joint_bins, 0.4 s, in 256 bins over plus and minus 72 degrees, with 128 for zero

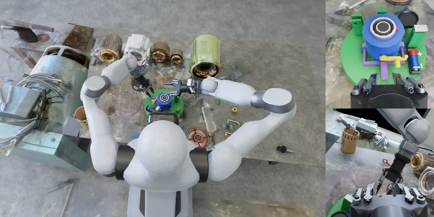R joints 57 43 -108 106 67 10 -21, 499 -4 276, 28 82 -50, 93 -10 36, 48. L joints -28 -67 87 -49 -44 -16 71, 561 82 100, -24 -44 -87, -88 48 0, 35. Camera -170 2 1291, 46 0 -89, 2 -100 1

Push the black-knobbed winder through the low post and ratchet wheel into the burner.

127 107 112 137 164 132 164 136 128 128 128 128 128 128 128 101
